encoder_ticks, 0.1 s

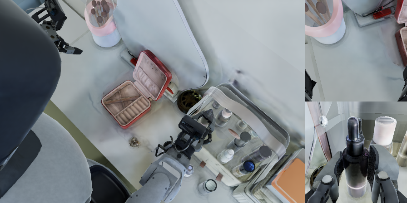R joints -103 -92 83 -110 -95 -2 -1, 461 -156 199, 99 13 -1, 13 -99 0, 32. L joints 109 -80 -123 -134 50 -30 -61, 353 341 225, 78 -23 -58, -27 -96 1, 121. Camera 149 -224 1021, 26 25 -93, 70 -71 0
878,1000,2997,792,964,2021,2038,32,3288,1135,653,527,2621,1708,1351,121

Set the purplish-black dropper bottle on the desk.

824,1006,2996,709,965,2016,2062,21,3288,1135,653,527,2621,1708,1351,121
